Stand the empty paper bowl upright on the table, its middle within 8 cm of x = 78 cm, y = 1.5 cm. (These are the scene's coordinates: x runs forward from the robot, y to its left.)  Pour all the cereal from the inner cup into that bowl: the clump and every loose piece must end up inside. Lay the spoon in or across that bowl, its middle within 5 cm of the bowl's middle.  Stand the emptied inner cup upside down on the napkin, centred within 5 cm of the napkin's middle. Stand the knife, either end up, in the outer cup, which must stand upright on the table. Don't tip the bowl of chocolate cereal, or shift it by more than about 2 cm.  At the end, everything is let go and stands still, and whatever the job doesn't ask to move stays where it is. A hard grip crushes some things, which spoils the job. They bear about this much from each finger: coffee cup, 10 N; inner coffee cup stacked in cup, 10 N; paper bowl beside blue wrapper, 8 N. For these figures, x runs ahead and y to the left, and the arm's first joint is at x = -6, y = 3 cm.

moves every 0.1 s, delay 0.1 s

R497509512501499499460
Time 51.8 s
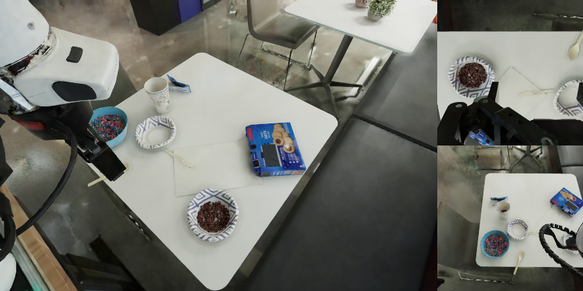C556 R449583293495600505424493565088e356477230

R495517524502499497460
R492526535504499496460
R492523531503500497460
R491524533503500498460
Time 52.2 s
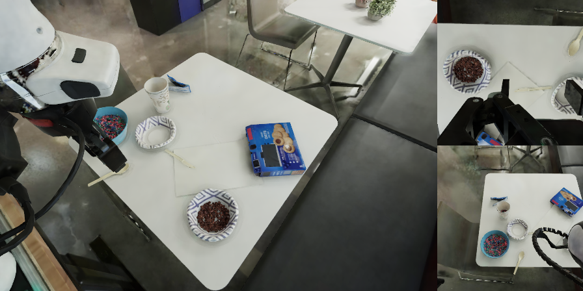C556 R448589300499600507423495563057e359476232

R492524535504500497463
R491526540505500497473
R492522532504500498482
R492523532504500498492
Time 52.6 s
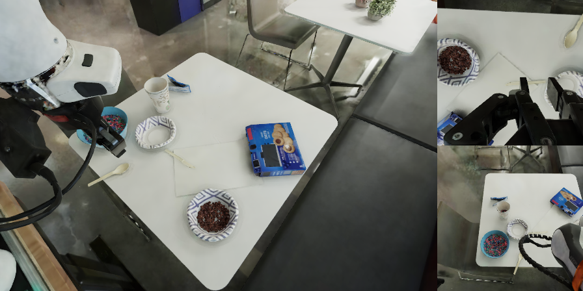C556 R446596310502599511421495561020e363475236

R493524534504500497500
R492527539505500496500
R492523531503501497500
R491524532503501498500
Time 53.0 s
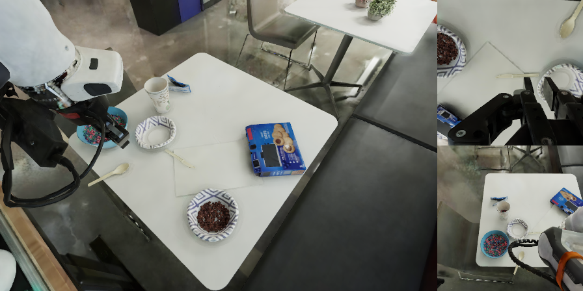C556 R444602319506599514420496560020e369474242

R492525534504501497500
R492527539505500497500
R493523531503500498500
R493525532503500498500
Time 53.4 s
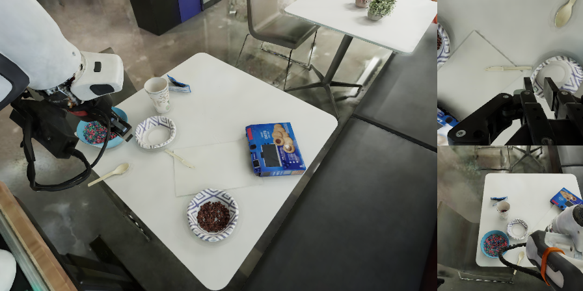C556 R441609328509598518419496559020e375473250

R494526535503501497500
R494527541504500496500
R495523534503501498500
R496525535503501498500
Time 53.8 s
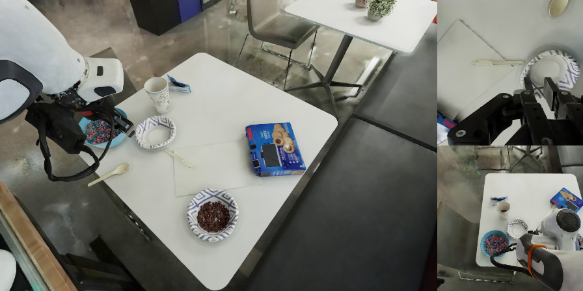C556 R439616337512597521418497557020e380474260

R499527537504501497500
R499529541504500497500
R499525533503499497500
R502529533502498497500
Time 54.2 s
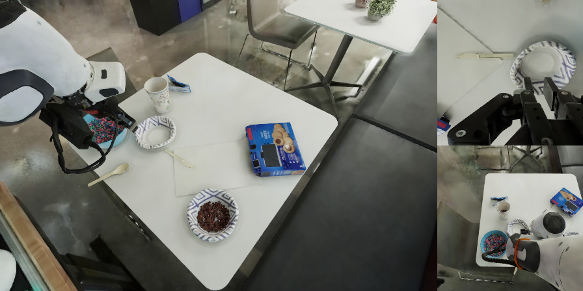C556 R437623346514596525419497558020e385477272

R505531534502498497500
R507534538503498496500
R508528530502498497500
R511532529502499497500
